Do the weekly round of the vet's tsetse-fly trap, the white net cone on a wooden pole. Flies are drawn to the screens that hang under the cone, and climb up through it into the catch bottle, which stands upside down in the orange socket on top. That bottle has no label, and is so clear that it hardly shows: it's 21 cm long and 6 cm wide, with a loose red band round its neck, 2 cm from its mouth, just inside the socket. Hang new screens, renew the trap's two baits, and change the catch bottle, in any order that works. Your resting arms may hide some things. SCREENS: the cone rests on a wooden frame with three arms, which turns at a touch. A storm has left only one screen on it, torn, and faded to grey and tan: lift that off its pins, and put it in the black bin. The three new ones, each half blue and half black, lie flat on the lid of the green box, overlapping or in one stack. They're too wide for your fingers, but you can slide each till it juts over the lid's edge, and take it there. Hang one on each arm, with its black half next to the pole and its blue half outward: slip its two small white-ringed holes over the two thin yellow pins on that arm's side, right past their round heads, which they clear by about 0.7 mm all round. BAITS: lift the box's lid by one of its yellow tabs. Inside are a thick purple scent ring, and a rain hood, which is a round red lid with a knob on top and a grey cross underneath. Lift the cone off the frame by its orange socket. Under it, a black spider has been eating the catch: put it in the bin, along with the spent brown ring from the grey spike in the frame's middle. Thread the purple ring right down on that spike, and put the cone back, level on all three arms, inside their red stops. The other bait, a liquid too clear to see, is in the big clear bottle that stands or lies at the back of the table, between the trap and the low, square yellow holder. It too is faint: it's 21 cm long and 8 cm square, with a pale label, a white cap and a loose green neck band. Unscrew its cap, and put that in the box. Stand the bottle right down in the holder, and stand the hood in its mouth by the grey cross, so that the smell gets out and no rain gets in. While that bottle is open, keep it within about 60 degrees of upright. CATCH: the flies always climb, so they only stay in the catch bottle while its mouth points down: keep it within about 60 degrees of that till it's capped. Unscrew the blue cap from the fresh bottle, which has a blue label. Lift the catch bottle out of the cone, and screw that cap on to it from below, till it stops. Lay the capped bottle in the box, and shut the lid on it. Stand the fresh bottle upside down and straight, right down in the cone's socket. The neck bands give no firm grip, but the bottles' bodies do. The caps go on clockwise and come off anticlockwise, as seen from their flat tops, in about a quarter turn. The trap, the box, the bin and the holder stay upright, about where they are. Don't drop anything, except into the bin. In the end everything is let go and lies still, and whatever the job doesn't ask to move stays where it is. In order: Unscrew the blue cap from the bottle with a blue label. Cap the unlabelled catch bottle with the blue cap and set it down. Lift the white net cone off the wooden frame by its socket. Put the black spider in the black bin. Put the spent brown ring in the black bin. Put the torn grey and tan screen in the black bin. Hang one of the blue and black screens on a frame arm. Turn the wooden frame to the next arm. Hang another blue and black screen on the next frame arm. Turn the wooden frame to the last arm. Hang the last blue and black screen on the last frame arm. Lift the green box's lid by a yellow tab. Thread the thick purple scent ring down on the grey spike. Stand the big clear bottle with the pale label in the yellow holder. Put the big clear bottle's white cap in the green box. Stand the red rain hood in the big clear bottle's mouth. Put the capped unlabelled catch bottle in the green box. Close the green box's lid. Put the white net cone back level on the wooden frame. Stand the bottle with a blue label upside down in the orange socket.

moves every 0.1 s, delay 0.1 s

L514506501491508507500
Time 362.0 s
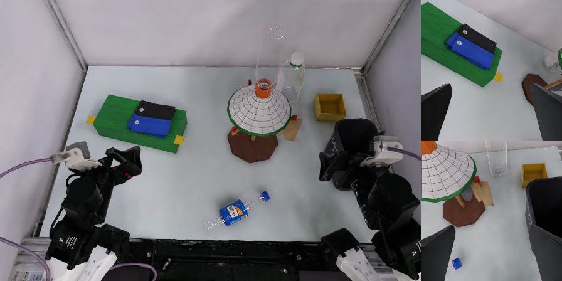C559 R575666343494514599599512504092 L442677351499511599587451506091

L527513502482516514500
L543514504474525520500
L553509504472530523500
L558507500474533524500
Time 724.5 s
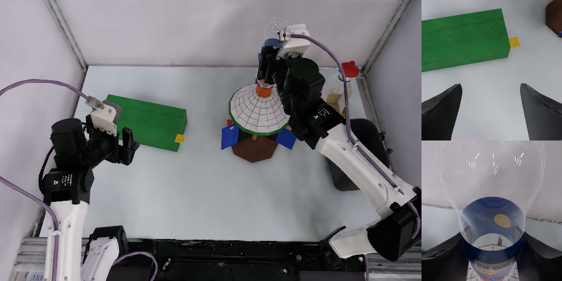C559 R533641402483495598599500517050 L445677360535541585592502461066

R499504499
R499504500
R499504500
R499504500
R499504500
R499504500
R499503500
R499503500499499499529
R499503500499499499529
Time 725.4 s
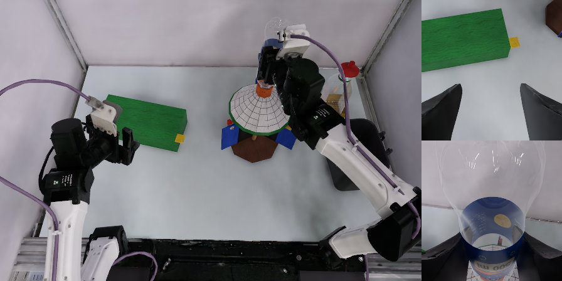C559 R533641401483495598599500517050 L445677360535541585592502461066

R499503500499499499527
hold
R499495500
R500494501
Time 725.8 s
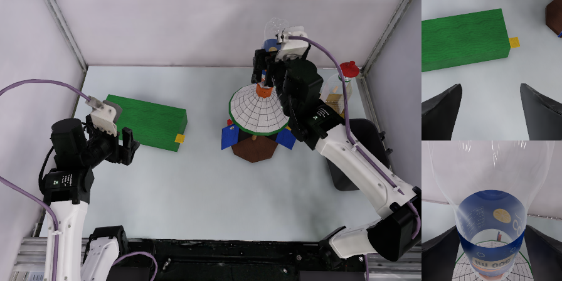C559 R533643401483498599599499517077 L445677360535541585592502461066

R500494501
R500494501
R500495501
R503496491501501501500
R506497481
R509498469500502500500
R512498461500503500500
R515496455500504500500
R516499452499504499500
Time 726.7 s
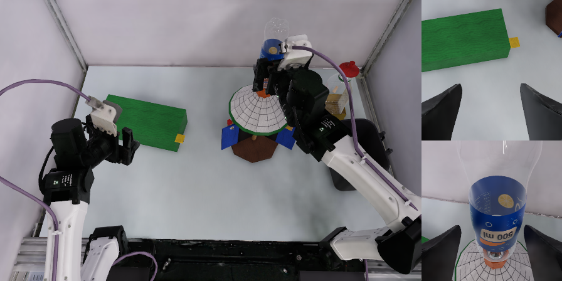C559 R534641392481496598598500519077 L445677360535541585592502461066

R513502457498503499500
R511504463498502499500
R509508479497503498500
R507513491496504497500
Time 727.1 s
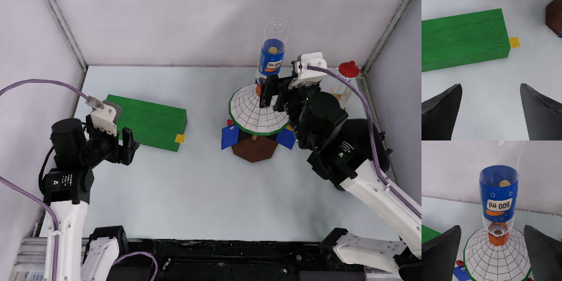C559 R536637378479492598598502521077 L445677360535541585592502461066

R505515500496504497500
R504515502496504496500
R503514502496503497500
R503512502497503497500
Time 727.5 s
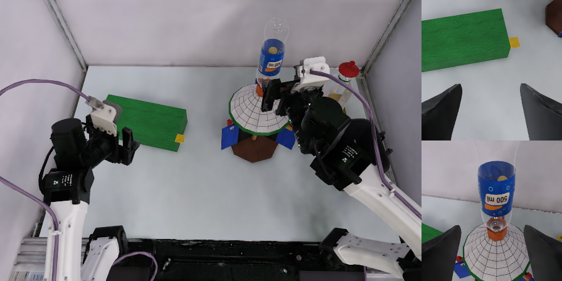C559 R537637376481493598598502520077 L445677360535541585592502461066

R502511502497502497500
R500509502498501498500
R499505501
R499503501
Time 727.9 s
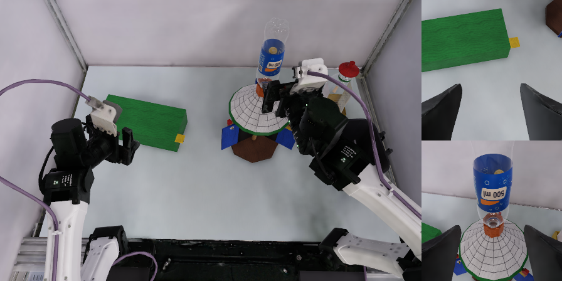C559 R537640376482495598598500518077 L445677360535541585592502461066

hold
hold
hold
hold
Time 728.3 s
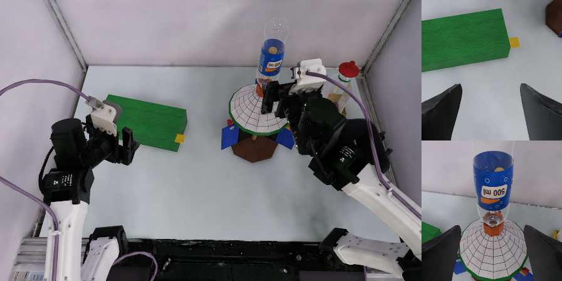C559 R537640377482496598598500518077 L445677360535541585592502461066

hold
hold
hold
hold
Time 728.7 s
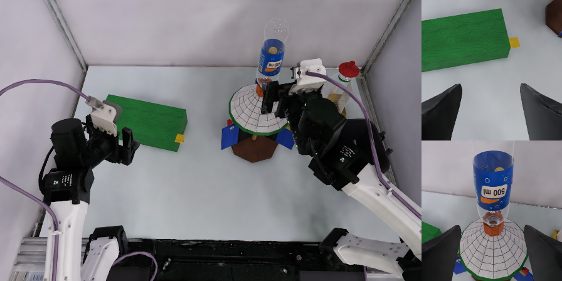C559 R537641377482496598598500518077 L445677360535541585592502461066

hold
hold
hold
hold
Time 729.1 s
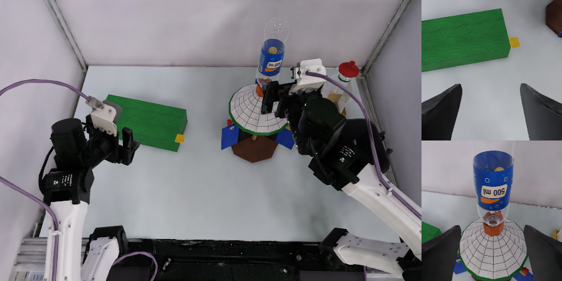C559 R537641377482496598598500518077 L445677360535541585592502461066

hold
hold
hold
hold
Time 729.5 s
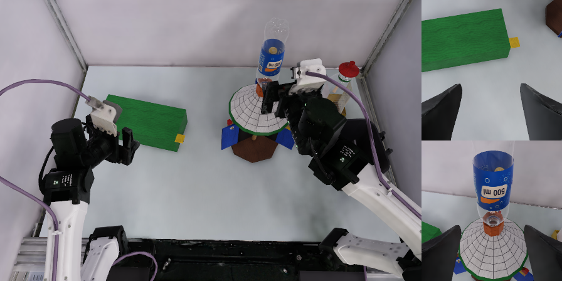C559 R537641377482496598598500518077 L445677360535541585592502461066

done
